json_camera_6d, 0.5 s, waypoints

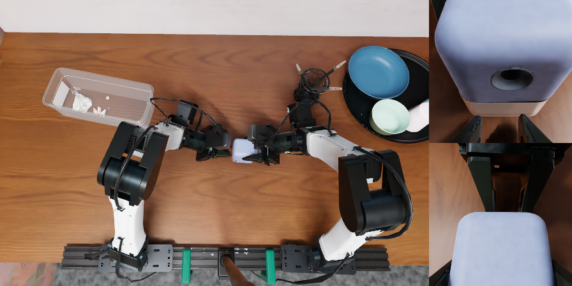R 97 19 880, -83 15 54, 6 -94 35, 57. L 40 26 922, 85 28 46, -11 93 -35, 24. Camera 895, 1 -33 -94
{"right": {"position": [0.097, 0.019, 0.880], "rotation": [-0.555, -0.318, -0.768, 0.057, -0.936, 0.347], "gripper": 0.057}, "left": {"position": [0.040, 0.026, 0.922], "rotation": [0.521, -0.249, -0.817, -0.112, 0.928, -0.354], "gripper": 0.024}}

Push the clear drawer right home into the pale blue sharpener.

{"right": {"position": [0.099, 0.017, 0.879], "rotation": [-0.555, -0.319, -0.768, 0.063, -0.937, 0.344], "gripper": 0.016}, "left": {"position": [0.054, 0.029, 0.917], "rotation": [0.516, -0.237, -0.823, -0.123, 0.931, -0.345], "gripper": 0.024}}
